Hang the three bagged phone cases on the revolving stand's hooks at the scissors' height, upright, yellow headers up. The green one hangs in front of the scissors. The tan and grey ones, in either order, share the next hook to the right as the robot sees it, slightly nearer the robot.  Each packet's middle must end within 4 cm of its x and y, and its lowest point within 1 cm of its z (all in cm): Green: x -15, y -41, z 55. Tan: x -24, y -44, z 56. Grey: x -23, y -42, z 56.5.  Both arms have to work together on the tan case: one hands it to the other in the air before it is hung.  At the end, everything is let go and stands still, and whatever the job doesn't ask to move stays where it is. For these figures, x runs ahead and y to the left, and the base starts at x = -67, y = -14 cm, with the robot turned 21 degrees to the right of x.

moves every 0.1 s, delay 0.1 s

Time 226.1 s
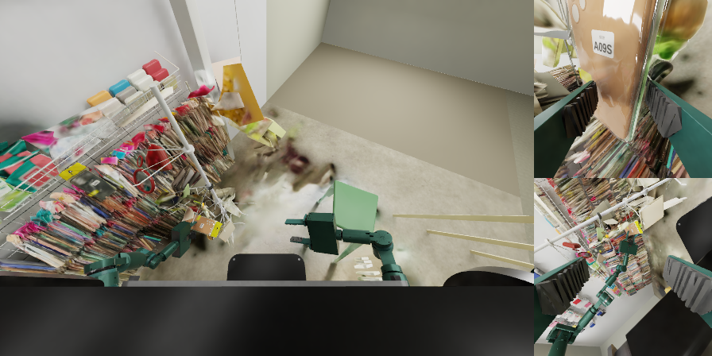C559 R526677298412544519527579445080e591629216 L402759324514571569489570429052e394636259 E500560

L501500501499501500507
L502498504
L502496505
L502496506e471499491
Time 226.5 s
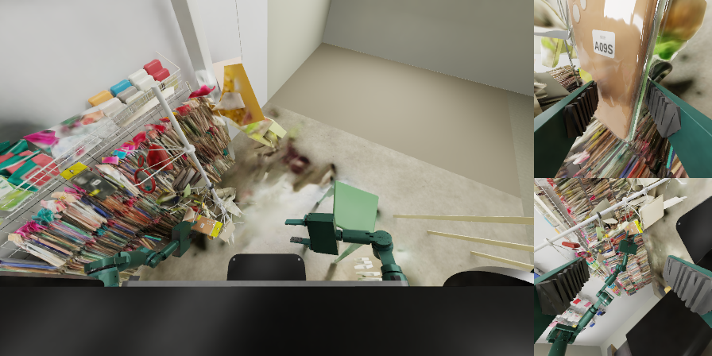C559 R526677298412544519527579444080e591629216 L402759325514572568489569429051e393636259 E500560

L501495504e464500487
L498492508e466501484
L495493504e476499489
L498495500500499500507e480498495
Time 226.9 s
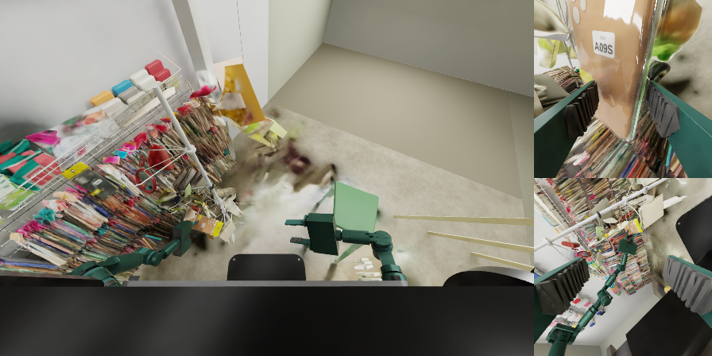C559 R526678298412544519527578444080e591629216 L403758325514573566488568427050e386636255 E500560

L499496500e482499497
L499496500e484500496
L499497500500500500507e487500496
Le491501498
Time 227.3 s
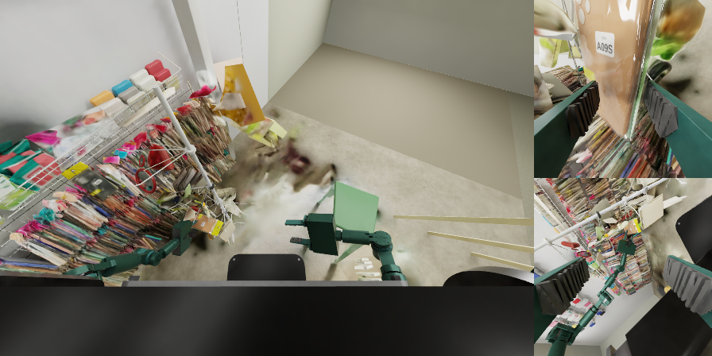C559 R526678298412544519527578444080e591629216 L403757325514573567488568428048e382635254 E500560

Le493502498
L501499501501500500507e494502498
Le494502498
Le492502498
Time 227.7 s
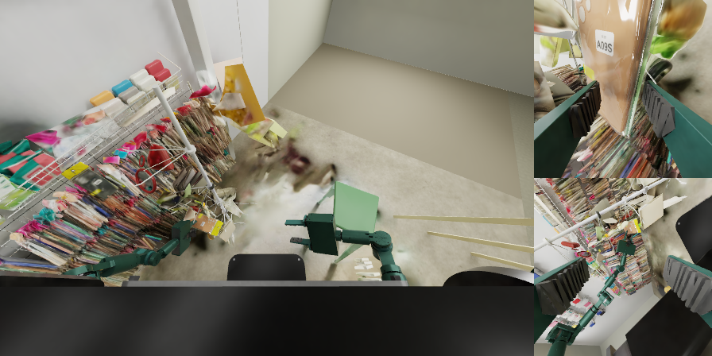C559 R526678298412544519527578444080e591629216 L402757325513573567488568428045e382635254 E500560

L500500500500500500507e492501498
Le492502498
Le492502497
L500499500500500500507e492501497
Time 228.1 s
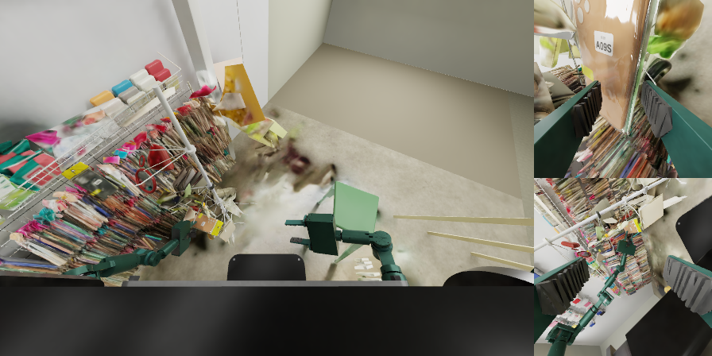C559 R526678298412544519527578444080e591629216 L402757325513573567488568428043e382635254 E500560

Le491501498
Le493502498
L500500500500500500507e493502498
Le493502498
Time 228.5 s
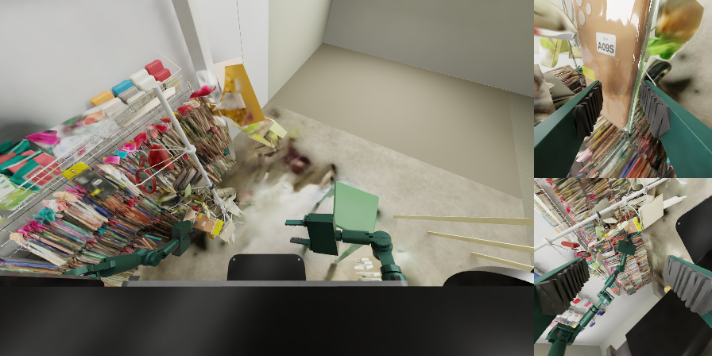C559 R526678298412544519527578444080e591629216 L403757325514573567488568428040e382635254 E500560

Le492502497
Le492502498
Le492501498
Le492502498
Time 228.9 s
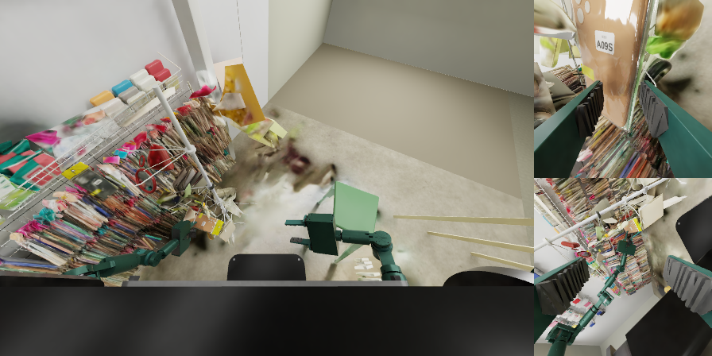C559 R526678298412544519527578444080e591629216 L402757325514573567488568428039e382635254 E500560

Le492502497
Le492502497
Le492501498
Le492501498
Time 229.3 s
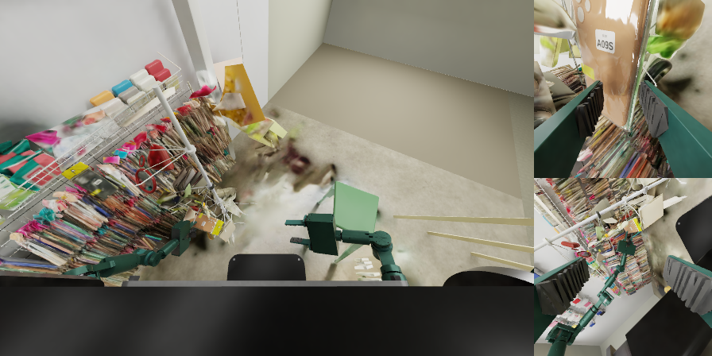C559 R526678298412544519527578444080e591629216 L402757325513573567488568428039e382635254 E500560

Le492502497
Le492502497
Le492501498
Le492501498
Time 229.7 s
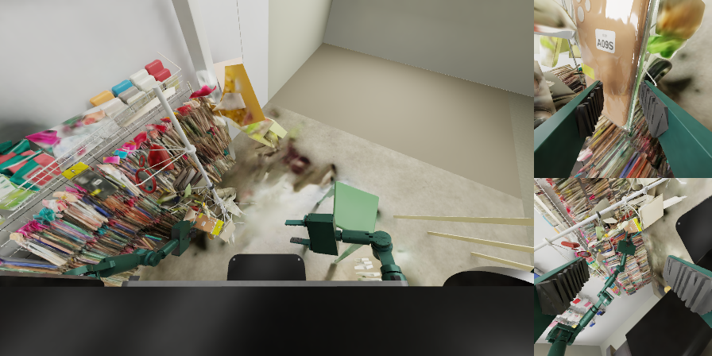C559 R526678298412544519527578444080e591629216 L402757325513573567488568428039e382635254 E500560

Le492502498
Le492502497
Le492502497
Le492501498
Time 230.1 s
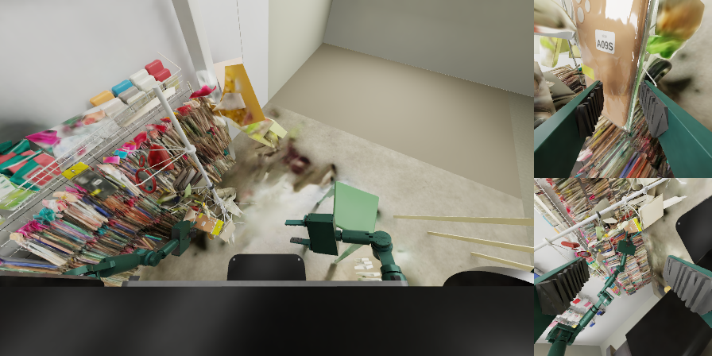C559 R526678298412544519527578444080e591629216 L402757325513573567488568428039e382635254 E500560

Le492501498
Le492502498
Le492502497
Le492502497
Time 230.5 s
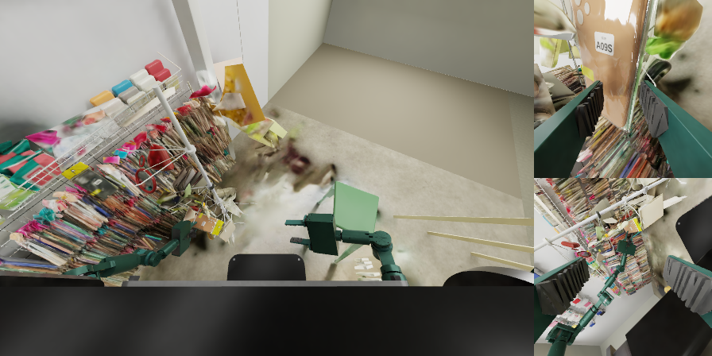C559 R526678298412544519527578444080e591629216 L402757325513573567488568428039e382635254 E500560

Le492501498
Le492501498
Le492502498
Le492502497
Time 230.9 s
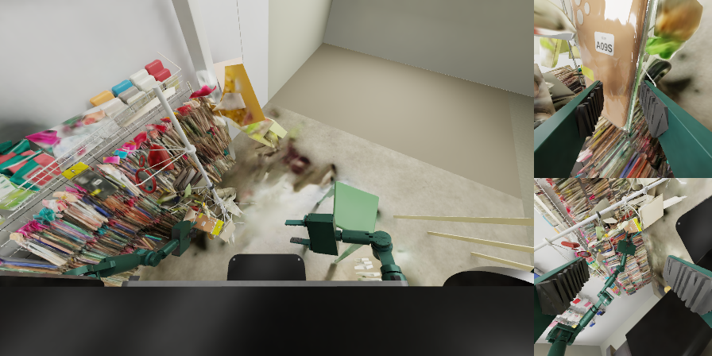C559 R526678298412544519527578444080e591629216 L402757325514573567488568428039e382635254 E500560

Le492502498
Le492501498
Le492502498
Le492502497
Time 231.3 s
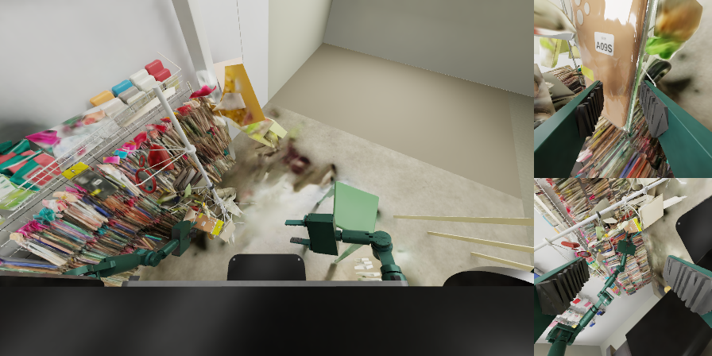C559 R526678298412544519527578444080e591629216 L402757325514573567488568428039e382635254 E500560

Le492502497
Le492501498
Le492501498
Le492502497
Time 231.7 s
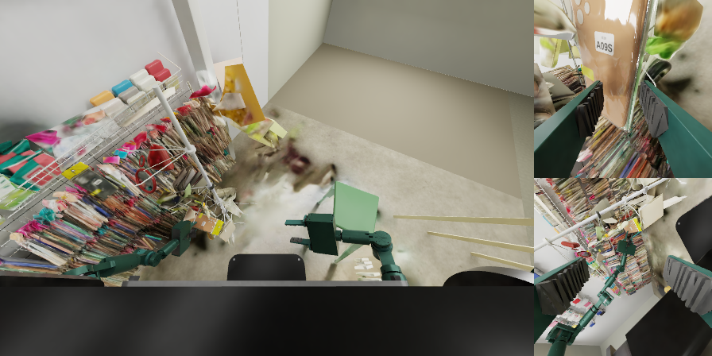C559 R526678298412544519527578444080e591629216 L402757325514573567488568428039e382635254 E500560

Le492502497
Le492502498
Le492501498
Le492502498
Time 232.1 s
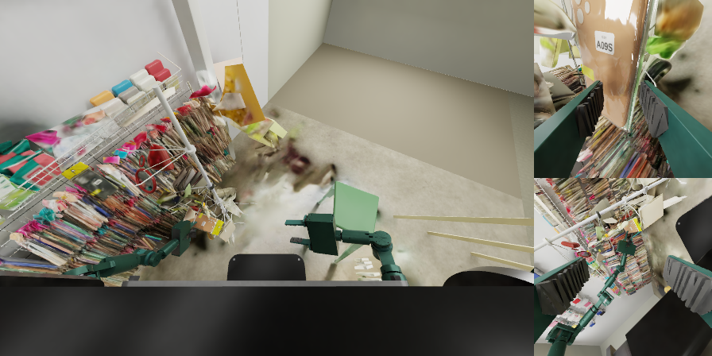C559 R526678298412544519527578444080e591629216 L402757325514573567488568428039e382635254 E500560

Le492502497
Le492502497
Le492501498
Le492501498
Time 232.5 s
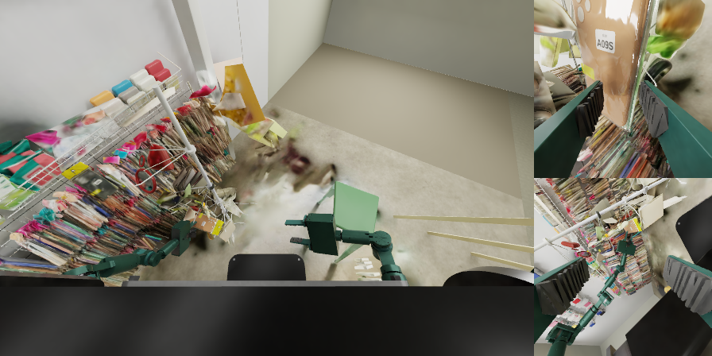C559 R526678298412544519527578444080e591629216 L402757325513573567488568428039e382635254 E500560

Le492502498
Le492502497
Le492502497
Le492501498
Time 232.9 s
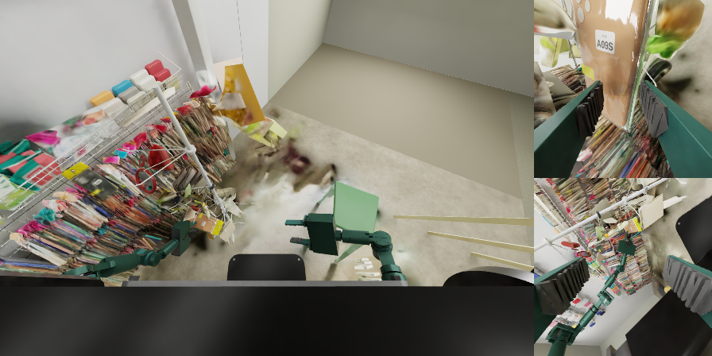C559 R526678298412544519527578444080e591629216 L402757325513573567488568428039e382635254 E500560

Le492501498
Le492502498
Le492502497
Le492502497
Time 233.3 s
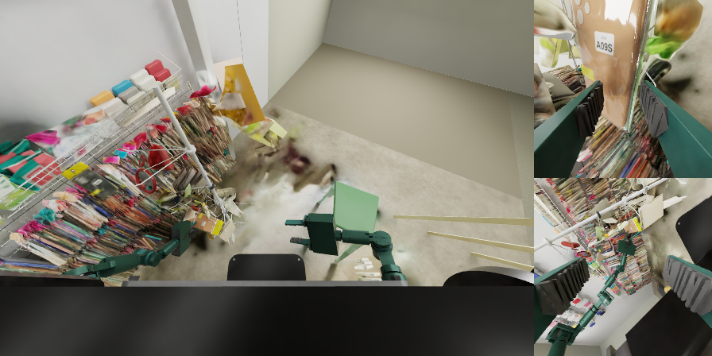C559 R526678298412544519527578444080e591629216 L402757325513573567488568428039e382635254 E500560

Le492501498
Le492501498
Le492502497
Le492502497
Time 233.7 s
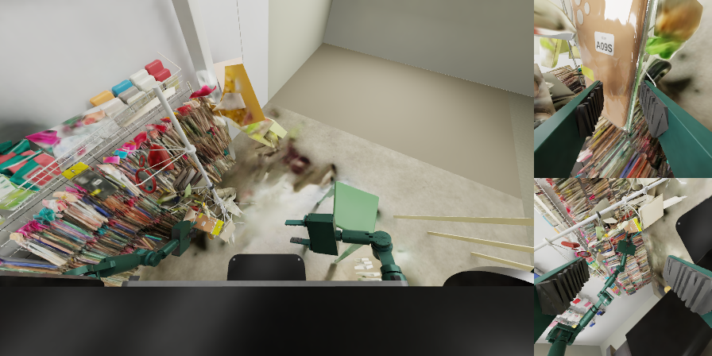C559 R526678298412544519527578444080e591629216 L402757325513573567488568428039e382635254 E500560

Le492501498
Le492501498
Le492502498
Le492502497
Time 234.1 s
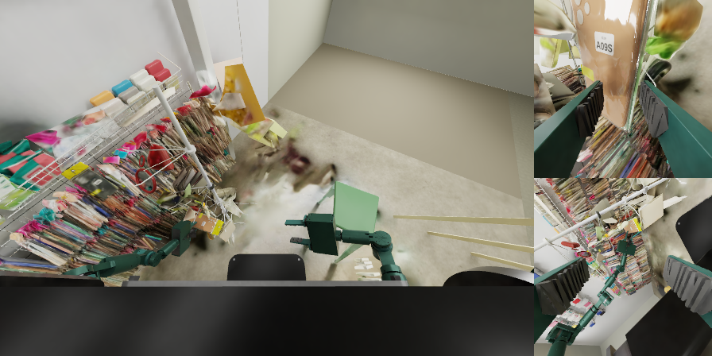C559 R526678298412544519527578444080e591629216 L402757325514573567488568428039e382635254 E500560

Le492502498
Le492501498
Le492502498
Le492502497
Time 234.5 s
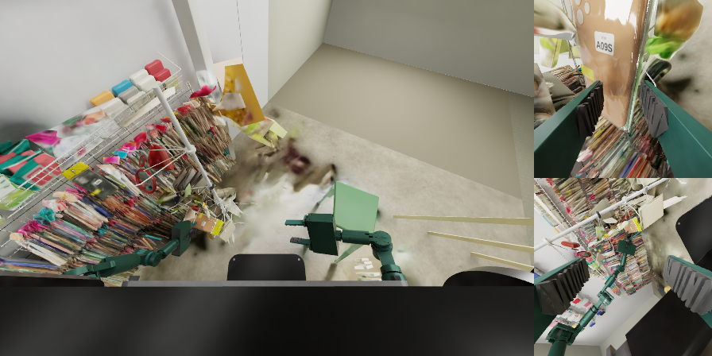C559 R526678298412544519527578444080e591629216 L402757325514573567488568428039e382635254 E500560

Le492502497
Le492501498
Le492501498
Le492502497
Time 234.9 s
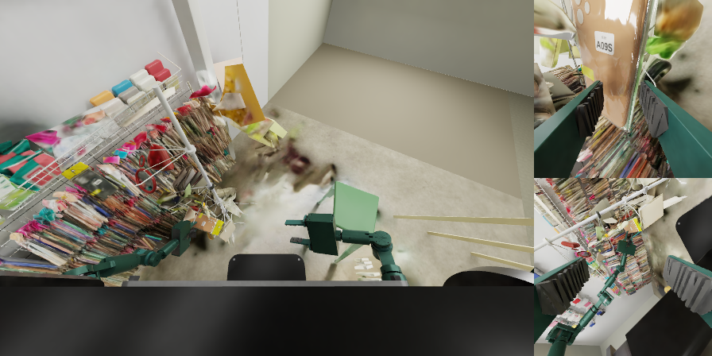C559 R526678298412544519527578444080e591629216 L402757325514573567488568428039e382635254 E500560

Le492502497
Le492501498
Le492501498
Le492502498
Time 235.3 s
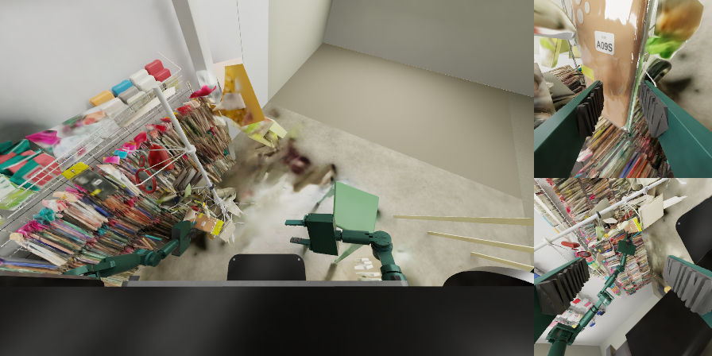C559 R526678298412544519527578444080e591629216 L402757325514573567488568428039e382635254 E500560

Le492502497
Le492502497
Le492501498
Le492501498
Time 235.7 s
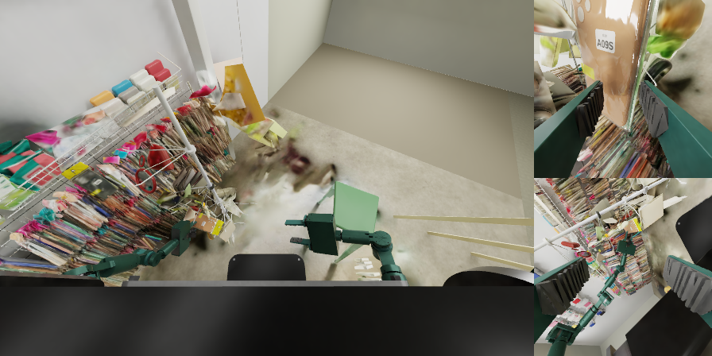C559 R526678298412544519527578444080e591629216 L402757325513573567488568428039e382635254 E500560

Le492502498
Le492502497
Le492502497
Le492501498
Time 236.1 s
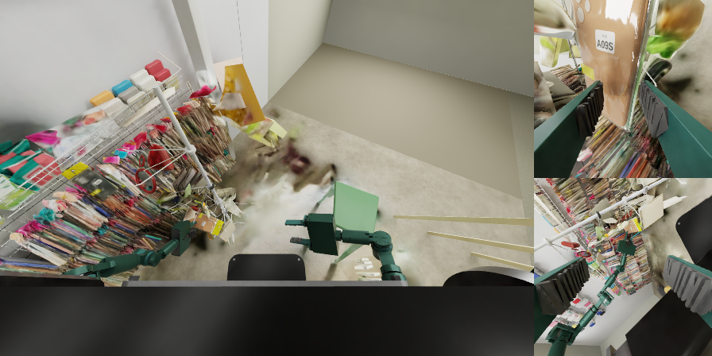C559 R526678298412544519527578444080e591629216 L402757325513573567488568428039e382635254 E500560

Le492501498
Le492502498
Le492502497
Le492502498
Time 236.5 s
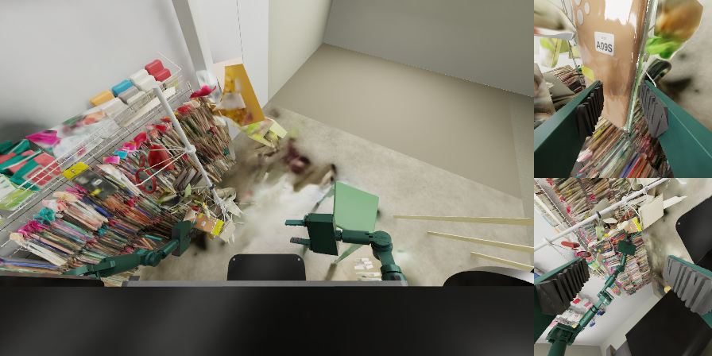C559 R526678298412544519527578444080e591629216 L402757325513573567488568428039e382635254 E500560

Le492502498
Le492502498
Le492502497
Le492502497
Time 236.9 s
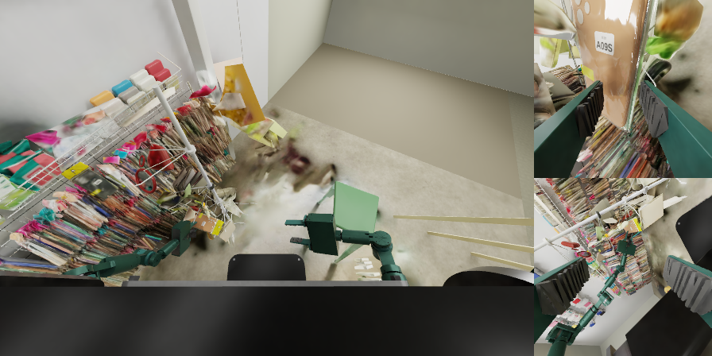C559 R526678298412544519527578444080e591629216 L402757325513573567488568428039e382635254 E500560

Le492502498
Le492501498
Le492502498
Le492502497
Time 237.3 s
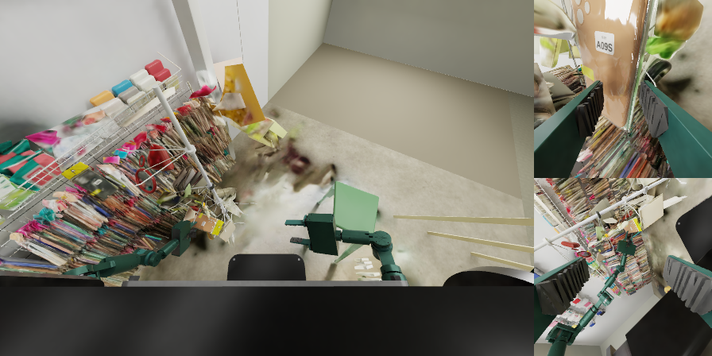C559 R526678298412544519527578444080e591629216 L402757325514573567488568428039e382635254 E500560

Le492502497
Le492502498
Le492501498
Le492502498
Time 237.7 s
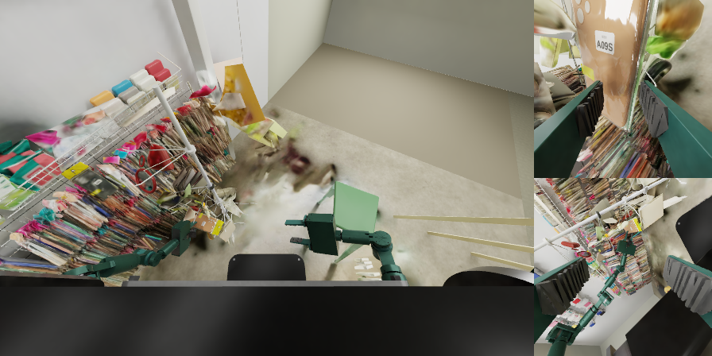C559 R526678298412544519527578444080e591629216 L402757325514573567488568428039e382635254 E500560

Le492502498
Le492502498
L500499501500500500527
L500499500500500500527
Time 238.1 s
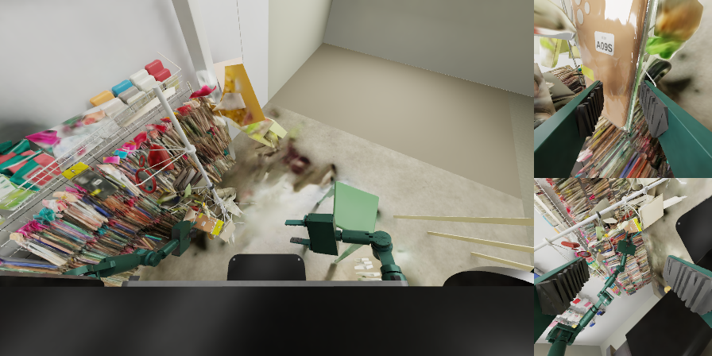C559 R526678298412544519527578444080e591629216 L403757325514573567488568428043e382635254 E500560

L500500500500500500519
L500500500500500500507
hold
hold
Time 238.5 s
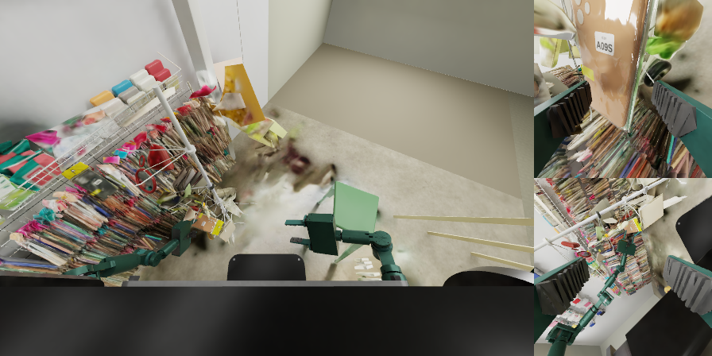C559 R526678298412544519527578444080e591629216 L402757325514573567488568428066e382635254 E500560

hold
L501502503
L502505505
L503505506
L504505506
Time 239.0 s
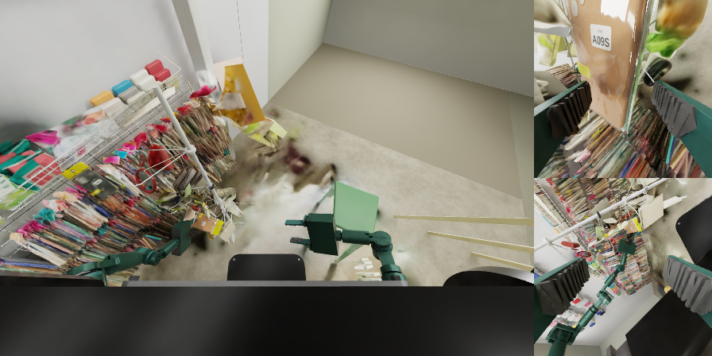C559 R526678298412544519527578444080e591629216 L402758326513573567489568427066e386636257 E500560

L503503504
L505499503501501500493
L501499500500500500493
hold
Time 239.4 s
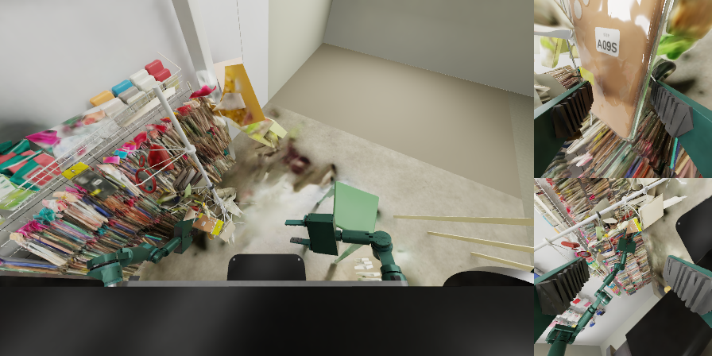C559 R526678298412544519527578444080e591629216 L403759328513573567488569428062e394636262 E500560

hold
hold
hold
L500500500500500500492e504499502
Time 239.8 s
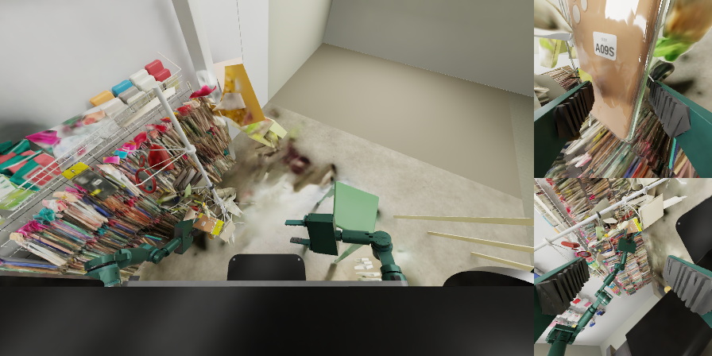C559 R526678298412544519527578444080e591629216 L404759328514573567488568428060e393636261 E500560

L500500500500500500492e505499502
L503500500
hold
hold
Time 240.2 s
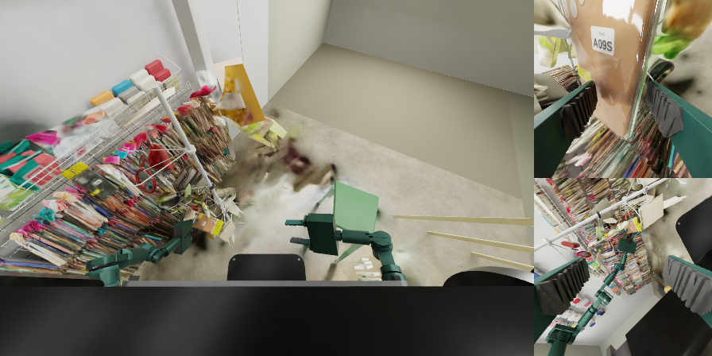C559 R526678298412544519527578444080e591629216 L403759328513573567488568428053e394636261 E500560

hold
L499498499500500500494
L499496498500500500494
L499494498500500500491e464500484
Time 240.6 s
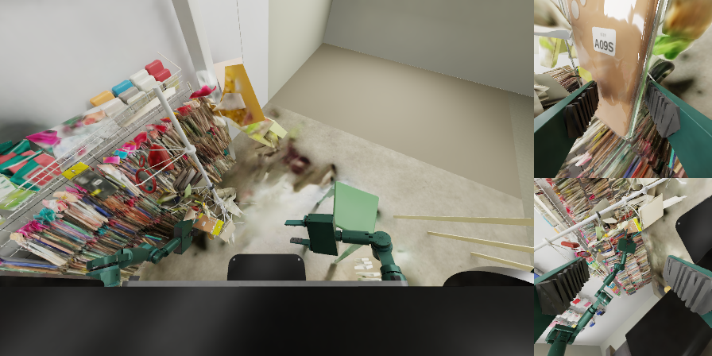C559 R526678297412544519527578444080e591629216 L403759328513573567488568428049e393636260 E500560

L499494497500500500492e458501480
L496491502501500500491e464501481
L499494497501501500493e477500488
L498499496e486500495
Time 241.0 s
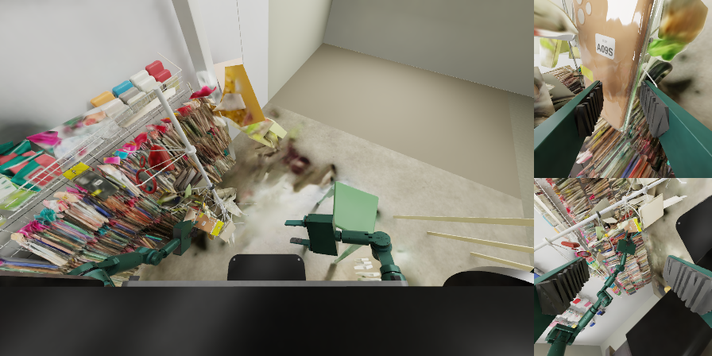C559 R526679297412544519527578444080e591629216 L403758326514573567488568428039e385636255 E500560

L500500498e490501499
Le490501499
Le490501499
Le490501499
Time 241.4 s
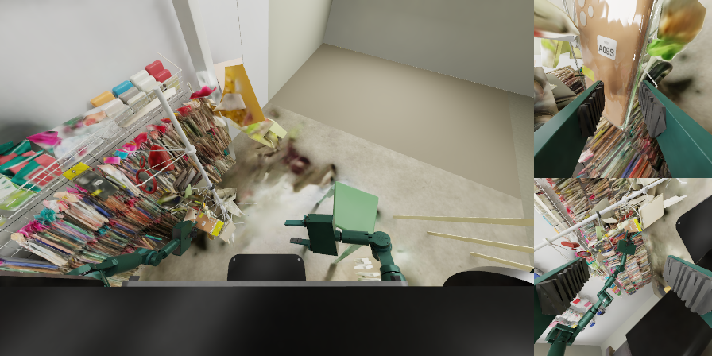C559 R526679297412544519527578444080e591629216 L403757326514573567488568428037e384636254 E500560

Le490501499
Le490501499
L500500500500500500527
L500500500499500500527
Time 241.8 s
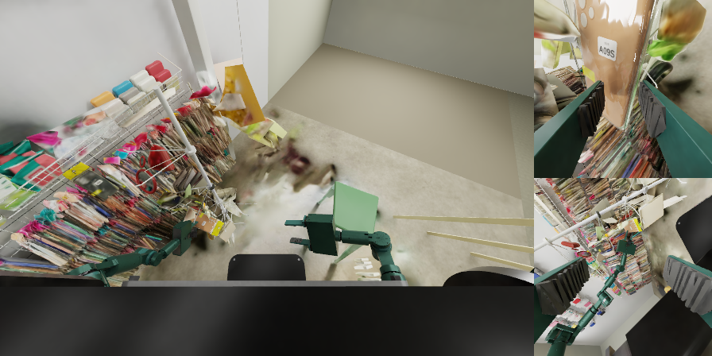C559 R526679297412544519527578444080e591629216 L403757326514573567487568428040e384636254 E500560

L500500500499500500519
L499500500500500500508
hold
hold
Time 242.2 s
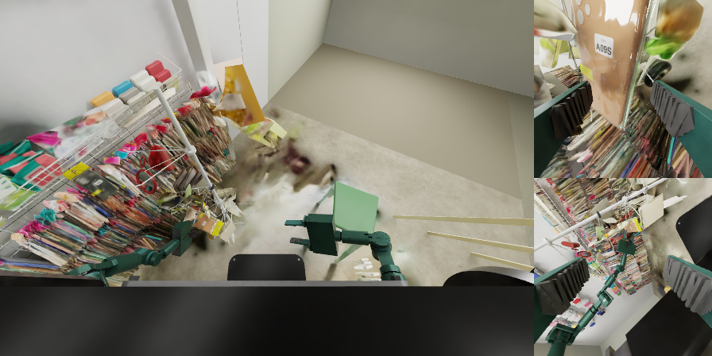C559 R526679297412544519527578444080e591629216 L403758325514573567488568428064e384636255 E500560

hold
L504503501500503500500
L508506503500506500500
L509506506500504500500
L510505506
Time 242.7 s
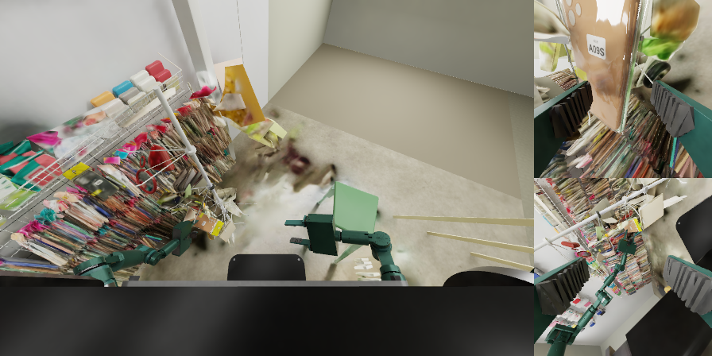C559 R526679298412544519527578444080e591630216 L404759326516574566485568428064e389636259 E500560

L505505503
L502502501500500500493
L501500500500500500493
hold
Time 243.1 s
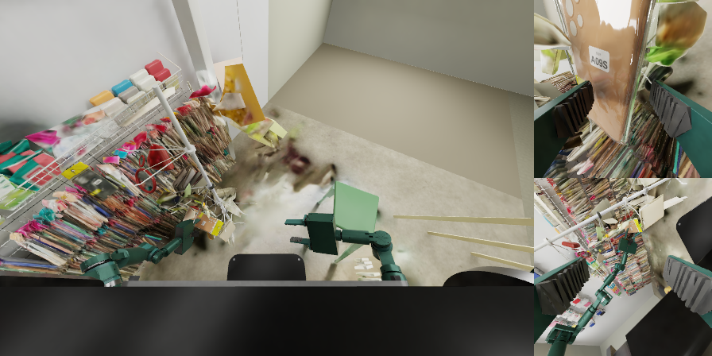C559 R526678298412544519527579445080e591629216 L407759327517573566484568428060e392636261 E500560

Le505501502
Le506501503
hold
L499501500500499500492
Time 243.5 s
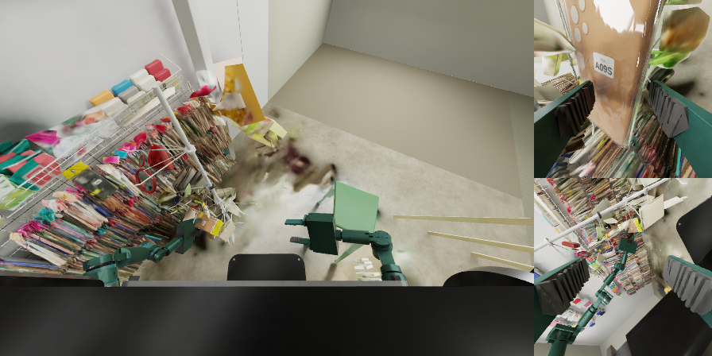C559 R526678298412544519527579445080e591629216 L407759328518573566483568429058e392636261 E500560

L498501500500499500492
hold
hold
hold
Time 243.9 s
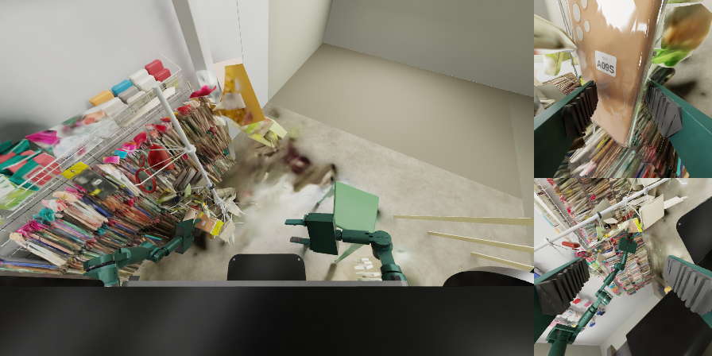C559 R526678298412544519527579445080e591629216 L407759328518573566483569429052e392636261 E500560

hold
L498500497500499500494
L497500495500499500494
L497502494
L498501496500499500493
L498501494500500500493
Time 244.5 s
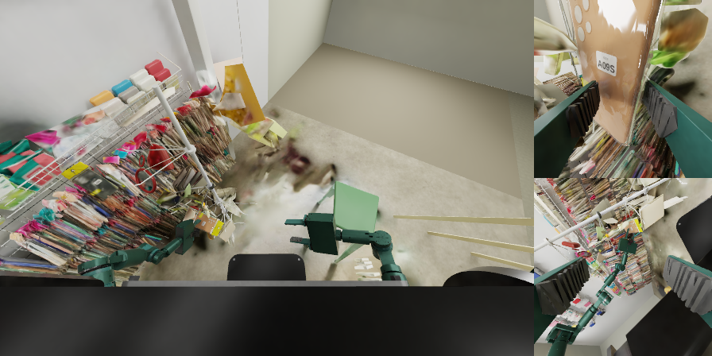C559 R526678298412544519527579445080e591629216 L407758327517572567484569429047e389636259 E500560

L497501493
L498501493499499500493
L498501493499499499495
L498501494
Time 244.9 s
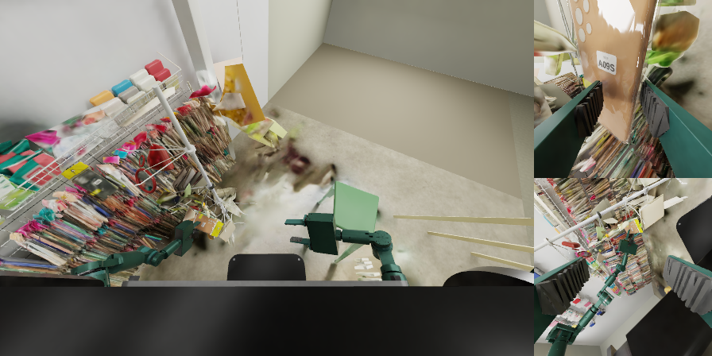C559 R526678298412544519527579445080e591629216 L407758325518573567484569429039e387636257 E500560

L499502496
L500502497
L501502498
L500502497
L501502497
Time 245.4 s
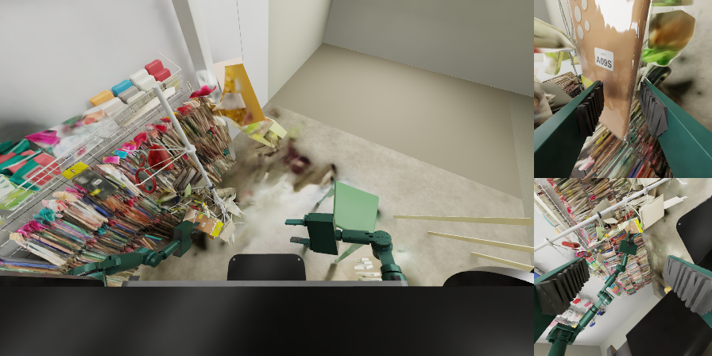C559 R526678298412544519527579445080e591629216 L406758324518573566484569429038e385636256 E500560

L500502499
hold
hold
hold
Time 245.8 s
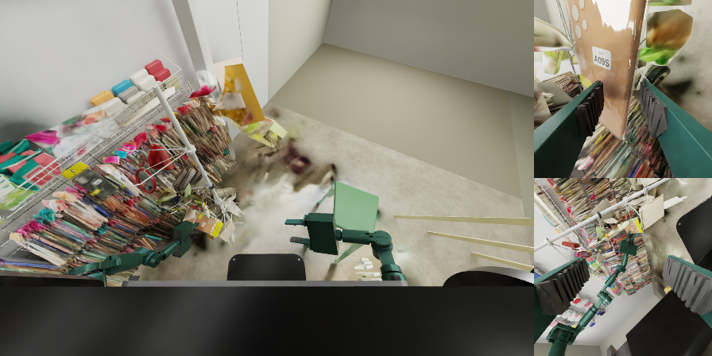C559 R526678298412544519527579445080e591629216 L405758324517573566484569429038e385636256 E500560

L500501500500500500527
L500500500500500500527
L500500500500500500518
L500501500500500500507
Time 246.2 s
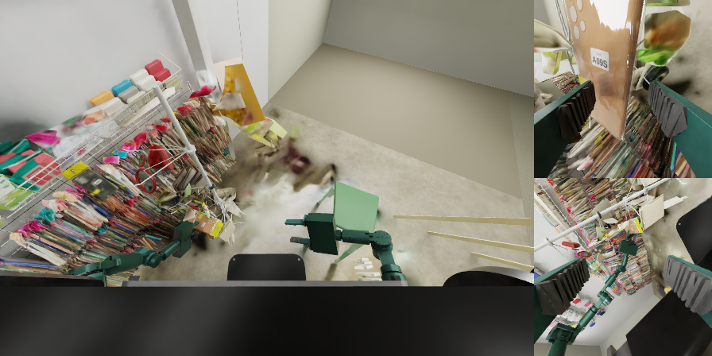C559 R526678298412544519527579445080e591629216 L406758323518573566484568429061e385636256 E500560

hold
hold
hold
L501501504
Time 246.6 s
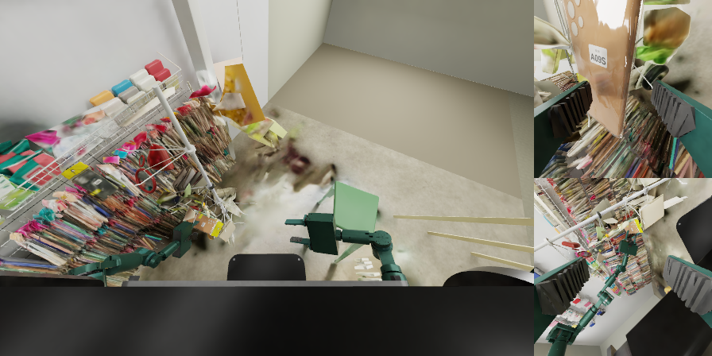C559 R526678298412544519527579445080e591629216 L405758323517573566484568428065e386636256 E500560

L502502508
L503502509
L504502510
L503502506500500501491
